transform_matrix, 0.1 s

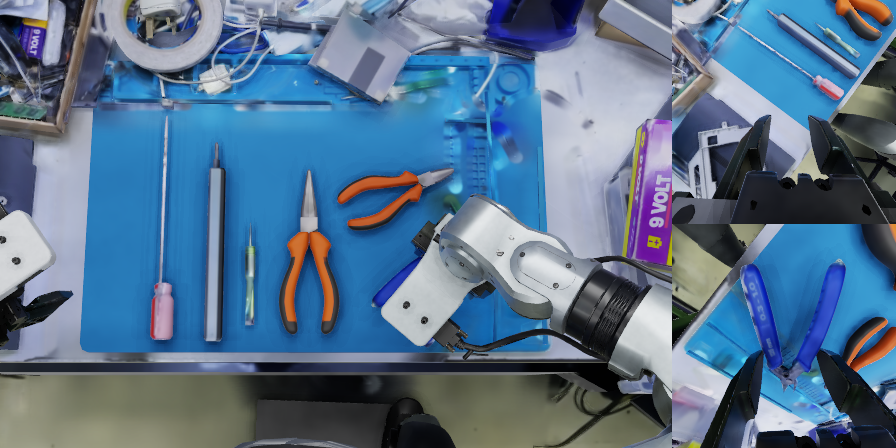R 262 -120 34, 0 0 -100, 64 77 0, 52. L 228 249 93, 31 -42 -85, -80 -61 0, 39. Camera 141 5 847, 19 -1 -98, 4 -100 2
right matrix: -0.768 0.640 -0.001 0.262 0.640 0.768 0.005 -0.120 0.003 0.003 -1.000 0.034; gripper: 0.052
left matrix: 0.518 -0.796 0.315 0.228 -0.676 -0.606 -0.419 0.249 0.524 0.004 -0.852 0.093; gripper: 0.039

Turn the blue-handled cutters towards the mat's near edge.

right matrix: -0.885 0.466 -0.002 0.265 0.466 0.885 -0.002 -0.131 0.000 -0.003 -1.000 0.030; gripper: 0.012
left matrix: 0.518 -0.796 0.314 0.228 -0.676 -0.605 -0.420 0.249 0.524 0.005 -0.852 0.093; gripper: 0.040
